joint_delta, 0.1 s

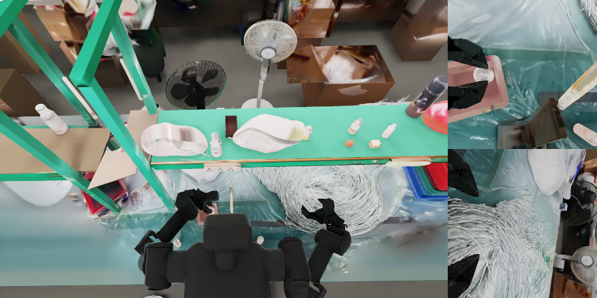R joints 14 -9 -41 -109 14 26 66, 379 -460 230, 76 27 -59, 35 -94 2, 95. L joints -17 26 -40 -96 -37 35 -73, 388 98 104, 1 -34 -94, -100 0 -1, 23. Camera -106 -13 1591, 53 2 -85, -1 -100 -2

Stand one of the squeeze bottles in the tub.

L501499499501501499500477
